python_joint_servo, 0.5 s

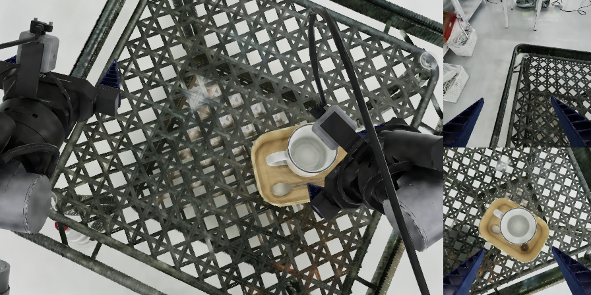R joints -14 -41 23 -116 -43 77 -102, 337 -167 149, 28 33 -90, 77 -64 0, 103. L joints 3 7 0 -119 14 53 97, 442 211 207, 81 -14 -57, -16 -99 2, 103. Camera 166 -16 1118, 18 2 -98, 9 -100 0
right.servo_j([-0.252, -0.711, 0.394, -2.026, -0.757, 1.340, -1.786])
right.gripper.move(0.103)
left.servo_j([0.054, 0.126, 0.006, -2.080, 0.242, 0.933, 1.689])
left.gripper.move(0.103)

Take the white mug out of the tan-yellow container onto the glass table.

right.servo_j([-0.297, -0.600, 0.475, -1.791, -0.679, 1.204, -1.860])
